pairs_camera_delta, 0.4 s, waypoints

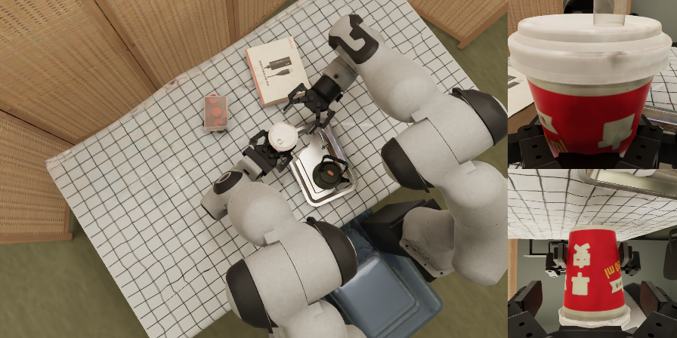R 129 -140 1096, -66 73 17, 72 68 -11, 85. L 94 -96 1124, 67 -65 34, 72 69 -9, 61. Camera 1198, 0 -15 -99

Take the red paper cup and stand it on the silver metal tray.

R: position x=+0 y=+0 z=-3 rotation rx=+0.0 ry=+0.0 rz=+0.2 grip=-1 | L: position x=+0 y=-2 z=-1 rotation rx=-0.5 ry=+0.2 rz=-0.6 grip=+1
